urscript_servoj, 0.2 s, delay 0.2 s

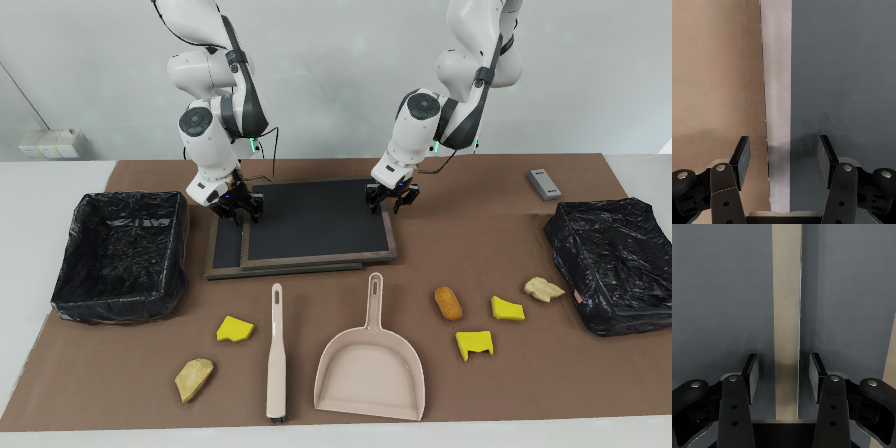R joints 7 -6 5 -141 10 136 2, 449 -281 58, -2 12 -99, 6 -99 -12, 45. L joints -12 1 -27 -133 -9 138 -31, 423 93 60, -1 -13 -99, 6 -99 13, 58. Camera 1092 -55 889, -60 1 -80, 2 100 0
servoj([0.1212, -0.1000, 0.0916, -2.4639, 0.1692, 2.3662, 0.0415]) # right
rq_move(125) # right
servoj([-0.2012, 0.0136, -0.4748, -2.3218, -0.1600, 2.4117, -0.5497]) # left
rq_move(86) # left

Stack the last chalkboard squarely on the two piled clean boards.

servoj([0.1188, -0.1199, 0.0933, -2.4721, 0.2094, 2.3701, 0.0112]) # right
rq_move(127) # right
servoj([-0.1988, -0.0147, -0.4735, -2.3263, -0.1265, 2.3956, -0.5814]) # left
rq_move(70) # left
